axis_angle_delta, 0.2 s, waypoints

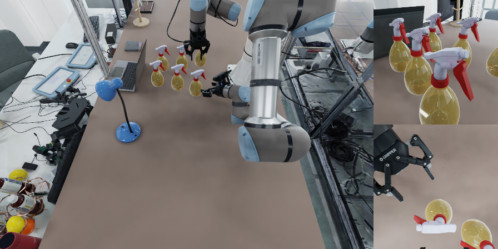R 355 145 276, 0 -1 -100, 99 13 0, 49. L 288 214 119, 59 -64 -49, -73 -68 0, 88. Camera 368 1117 1009, 3 -58 -82, -100 -3 -1

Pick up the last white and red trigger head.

right position: -0.1 0.0 0.0; rotation: 0.00 0.00 1.00 3.6; gripper: 4.9
left position: 0.0 0.0 0.0
